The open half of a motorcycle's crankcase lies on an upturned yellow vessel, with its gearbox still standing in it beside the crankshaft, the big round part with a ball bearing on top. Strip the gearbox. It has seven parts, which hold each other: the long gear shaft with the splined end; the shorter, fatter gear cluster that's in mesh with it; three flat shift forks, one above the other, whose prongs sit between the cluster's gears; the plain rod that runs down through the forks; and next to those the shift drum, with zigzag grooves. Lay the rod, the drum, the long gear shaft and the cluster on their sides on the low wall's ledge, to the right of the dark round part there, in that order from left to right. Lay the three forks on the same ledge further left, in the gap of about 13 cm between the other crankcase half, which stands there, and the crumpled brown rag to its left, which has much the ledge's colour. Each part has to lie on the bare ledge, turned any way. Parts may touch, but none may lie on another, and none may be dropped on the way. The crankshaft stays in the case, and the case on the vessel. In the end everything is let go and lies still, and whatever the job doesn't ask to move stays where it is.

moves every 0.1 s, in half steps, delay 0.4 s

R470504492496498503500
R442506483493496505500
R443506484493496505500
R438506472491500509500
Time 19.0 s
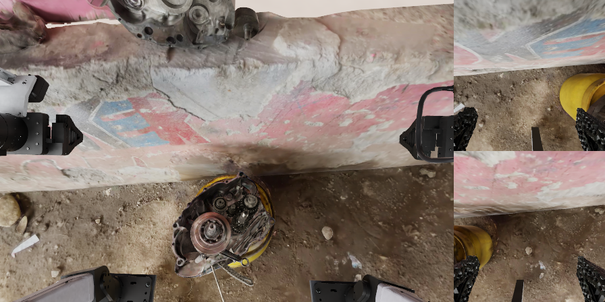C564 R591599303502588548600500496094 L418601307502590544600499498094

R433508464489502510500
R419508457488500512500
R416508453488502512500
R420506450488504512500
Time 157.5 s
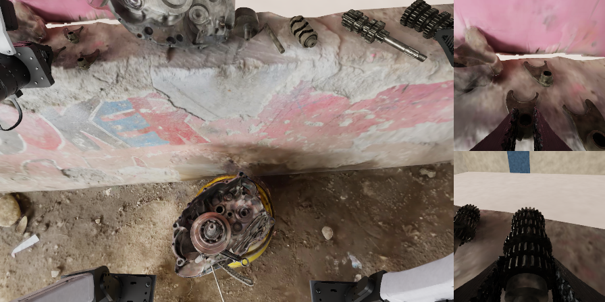C564 R609584359454519587589506545043 L414581344498541591600498503016

R495524520508494497490 L488518507494492504500
R495530520507494499490 L488516503495494502500
R495536520504494500490 L488516503495494502500
R495536520504494502490 L488516503495494502500
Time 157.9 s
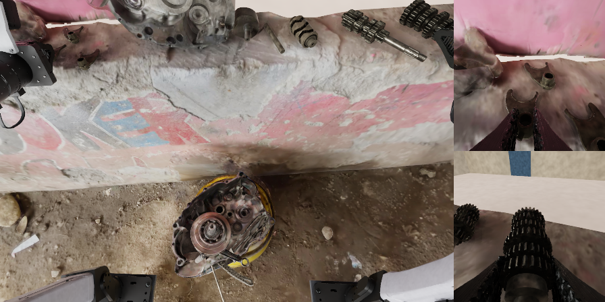C564 R609584359454517587588503547043 L414582345497541591600498504016

R495536520 L488514503495494502500
R495536520 L488516503495494502500
R496534518 L488516503495494502500
R496534518 L488516503495494502500
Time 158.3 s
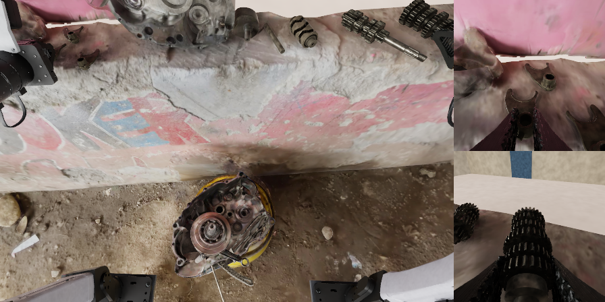C564 R609584359453515587588501547043 L414582346497541591600499504016

R496534518 L488516503495494502500
R496534518 L488514503495494502500
R496534518 L488514501495494502500
R496534518 L491514500495496502500
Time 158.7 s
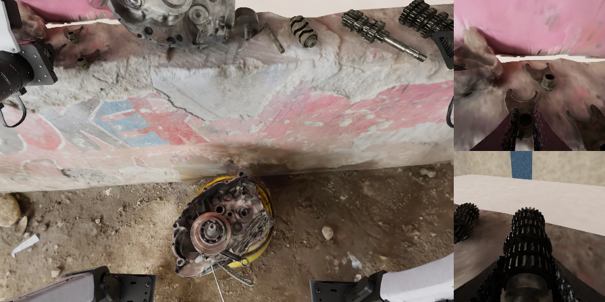C564 R609585360453515587588501548043 L414582346496541591600499504016

R497532516 L492514498493496501500
R497530512494500504490 L492514498493496501500
R497530510492500503490 L492514498493496501500
R497530510491500505490 L492514498493496501500
R497530510491502505490 L494514499493496501500
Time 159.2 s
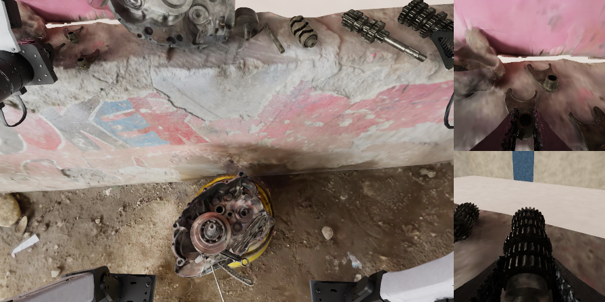C564 R609585360451512586587499549043 L413582346495541591600499505016

R497530510491502505490 L492512498493496501500
R497530510491502505490 L494512499495496502500
R498530508491502505490 L494512499493496501500
R498528508491502505490 L495512497494498499500
R498528508489502504490 L495512497494498499500
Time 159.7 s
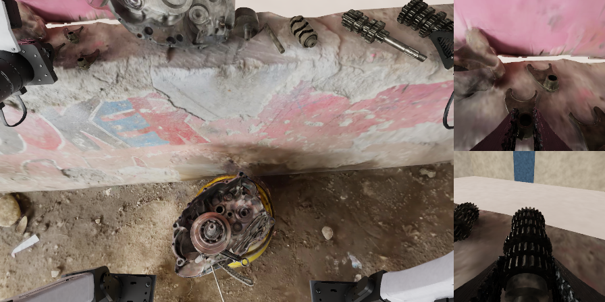C564 R609585361451512586587498550043 L413582346495541591600499506016

R498528508489502504490 L495512497494498499500
R498528508489502504490 L495512497494498499500
R498528508489502504490 L495512497494498499500
R498528508489502504490 L495512497494498499500
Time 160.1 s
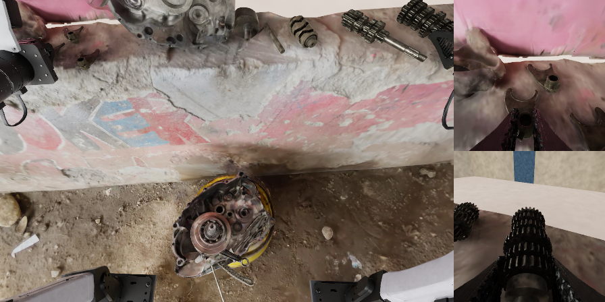C564 R608585361451511586587498550043 L413582346495541591600499506016

R498528508489502504490 L496512498
R498528508489502504490 L499512497
R498528508489502504490 L500510496
R499526506491502505490 L500510496
R499526506491502505526 L500510496496500500518
R502526505491500505526 L500510496496500500518
R503524504491500505523 L501498498500500500511
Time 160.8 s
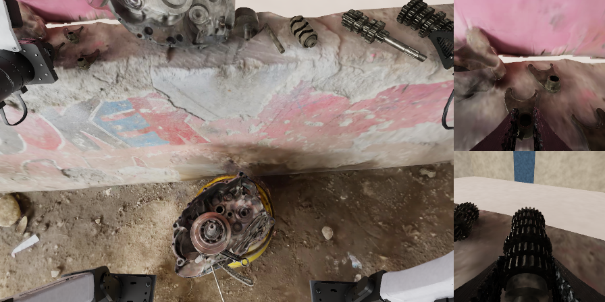C564 R608585361451511586587498550043 L413582347495542591600500506016

R516520499491504505500 L504484497
R521518497491506505500 L502484496506502501500
R521518497491506505500 L502484496
R531500482491506505500 L502458481
